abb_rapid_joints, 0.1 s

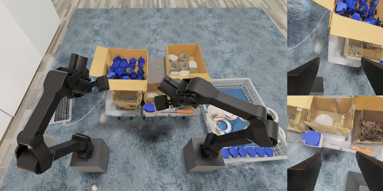R joints 61 72 73 -72 22 46, 178 -117 202, 46 8 -88, 20 -98 1, 54. L joints -15 61 71 -72 0 -25, 227 246 228, 47 -13 -87, 12 -97 21, 69. Camera -197 15 822, 55 0 -84, 0 -100 0
T_ROB_R: MoveAbsJ [61.1,72.4,73.0,-72.3,21.5,45.9], vmax, fine, tool0;
T_ROB_R: g_MoveTo 53.9;
T_ROB_L: MoveAbsJ [-15.4,60.6,71.2,-71.7,0.3,-25.5], vmax, fine, tool0;
T_ROB_L: g_MoveTo 68.6;

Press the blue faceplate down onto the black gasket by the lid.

T_ROB_R: MoveAbsJ [61.0,69.7,71.7,-72.6,22.3,44.6], vmax, fine, tool0;
T_ROB_R: g_MoveTo 54.1;
T_ROB_L: g_MoveTo 68.4;
